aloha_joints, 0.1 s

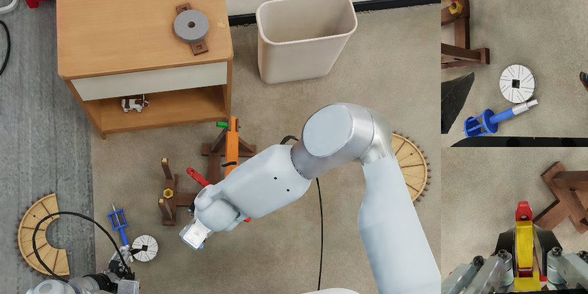R joints 22 91 -110 88 37 -31 -15, 369 69 123, 16 14 -98, 72 66 21, 18. L joints 89 -27 -11 -102 24 -14 29, 267 242 130, 25 -52 -82, -88 23 -42, 99. Camera 97 64 1443, 33 -6 -94, -18 -98 0
[1.559, -0.468, -0.189, -1.789, 0.419, -0.245, 0.514, 0.98, 0.380, 1.589, -1.921, 1.530, 0.652, -0.540, -0.268, 0.17]

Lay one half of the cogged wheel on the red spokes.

[1.358, -0.449, -0.136, -1.667, 0.527, -0.407, 0.668, 0.98, 0.345, 1.560, -1.880, 1.520, 0.582, -0.562, -0.309, 0.00]
